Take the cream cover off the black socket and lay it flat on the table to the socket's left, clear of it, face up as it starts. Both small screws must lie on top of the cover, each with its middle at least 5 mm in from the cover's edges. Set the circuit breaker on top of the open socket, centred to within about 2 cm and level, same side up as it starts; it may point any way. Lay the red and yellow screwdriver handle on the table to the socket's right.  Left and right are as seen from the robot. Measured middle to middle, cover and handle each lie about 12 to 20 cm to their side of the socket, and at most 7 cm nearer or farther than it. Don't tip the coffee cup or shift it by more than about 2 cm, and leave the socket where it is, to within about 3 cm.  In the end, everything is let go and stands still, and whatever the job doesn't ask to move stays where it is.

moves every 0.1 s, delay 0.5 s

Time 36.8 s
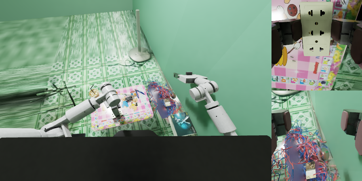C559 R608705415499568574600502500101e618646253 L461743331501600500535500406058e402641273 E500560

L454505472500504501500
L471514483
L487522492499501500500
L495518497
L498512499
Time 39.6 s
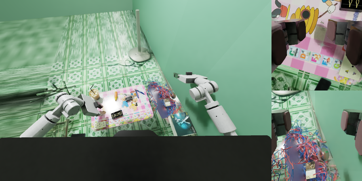C559 R607705415499568574600502500101e618646253 L427741342523594524551510414050e368643240 E500560

L499499479520481485500
L504497475522483487493
L508494475524484489493e512493481
L512496474522486491500
L513492478523487492500
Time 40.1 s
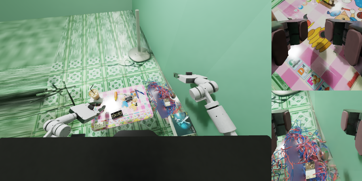C559 R607705415499568574600502500101e618646253 L425739349535570562583507445042e375641204 E500560

L512496485516492494500
L510498493510495496500
L504498498505497498500
L503502500
hold
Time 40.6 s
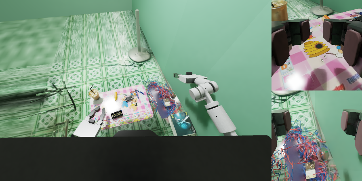C559 R607705415499568574600502500101e618646253 L428733339522526594597505476035e386637189 E500560

hold
R500507500e500507500 L500507500e500507501
R500514500e500514500 L500514500e500514501
R500518500e500518500 L500518500e501518500
R500517500e500518500 L500518500e501518500
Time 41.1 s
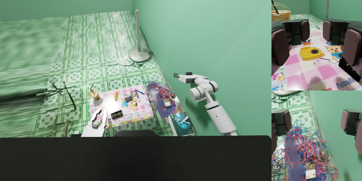C559 R607705415499568574600502500101e618647253 L431732336516512598599502484035e394644200 E500560

R500517500e500518500 L500518499e500518500
R500517500e500518500 L500518499e500518500
R500512500e500512500 L500512500e501512500
R500506500e500506500 L500506500e501506500
R500503500e500504500 L500503500e500504500
R500503500e501505500 L500503500e499504499
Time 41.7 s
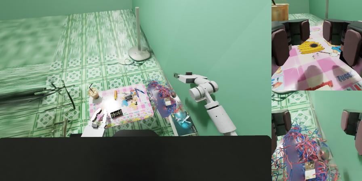C559 R603702416499568574600502500101e615642255 L428728337515511598599502484035e391639201 E500560

R500503500e501506500 L500503500e499505498
R500503500e500505500 L500504499e501504499
R500503500e500504500 L501503500e501504500
R500503500e500505500 L500503500e500504499
R500503500e501506501 L500503500e499505497
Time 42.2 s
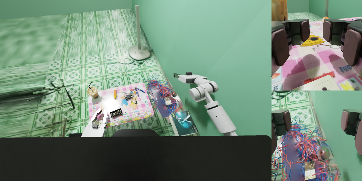C559 R605703413500568573600502499101e614643251 L428730336517512598598502483035e389641201 E500560

R500503500e501505500 L500504500e500505499
R500503500e500504500 L500503500e500504499
R500503500e500505501 L500503500e500505498
R500503500e501506501 L500503500e499505497
R500503500e500505500 L500503500e500505499
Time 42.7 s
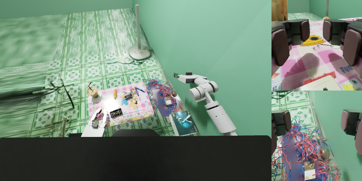C559 R602704414499568573600502499101e612644253 L425730337516511598599502484035e388642201 E500560

R500503500e500504500 L500503499e500504499
R500503500e500505501 L500503500e500504498
R500503500e500506501 L500503500e500505497
R500503500e500505501 L500503499e500505499
R500503500e501504500 L500503500e500504500
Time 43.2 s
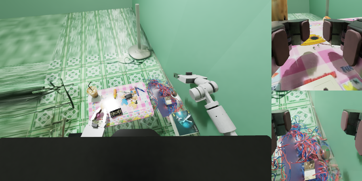C559 R602704414499568574600502499101e612644253 L425730337516511598599502484035e388642201 E500560

R500503500e501505501 L500504500e500505499
Re500505501 L500502500e499504498
Re500503500 Le500502499
Re500501500 Le501501500
Re500501500 Le501501501
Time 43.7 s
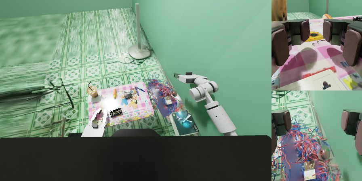C559 R604705414500568574600502499101e613645252 L427732337517512598598502483035e389643202 E500560

Re500501500 Le501501501
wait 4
L499503500
L499505500
L499506500
L499506501
L500506500
L500505501
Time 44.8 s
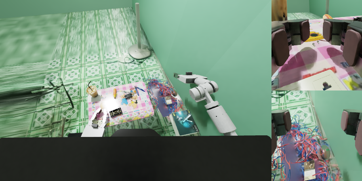C559 R604705414500568574600502499101e613645252 L427731337517511598599502483035e389643202 E500560

L499506501
L499506500
L500505500
L500504500
L500504500
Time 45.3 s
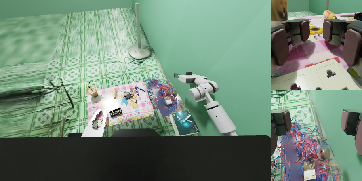C559 R604705414500568574600502499101e613645252 L426735336517512598598503483035e389644205 E500560

L500503500
L500503501
L500502500
hold
hold
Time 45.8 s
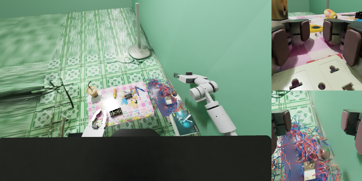C559 R604705414500568574600502499101e613645252 L425736337517511598598503483035e390645208 E500560

L500501500
L500500500
hold
hold
hold
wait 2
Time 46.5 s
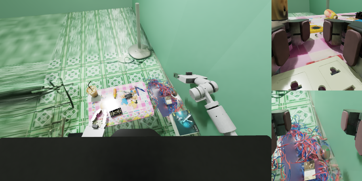C559 R604705414500568574600502499101e613645252 L426736337517511598598503483035e391646209 E500560

hold
hold
hold
L500501501
hold
L500500502500500500493
L499500502500500500493
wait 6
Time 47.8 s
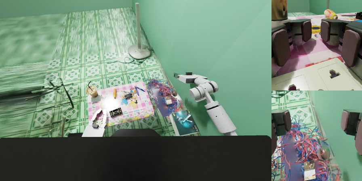C559 R604705414500568574600502499101e613645252 L426736338517511598599503483027e391646209 E500560

hold
hold
L500500500500500500494
L500500501500500500494
L500501501500500500493
L500500500500500500493
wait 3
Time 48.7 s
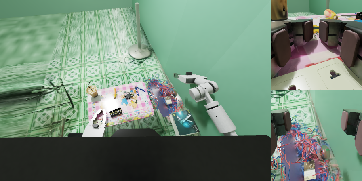C559 R604705414500568574600502499101e613645252 L426736338517511598599503483022e391646209 E500560

hold
hold
L500502500
L500502500
hold
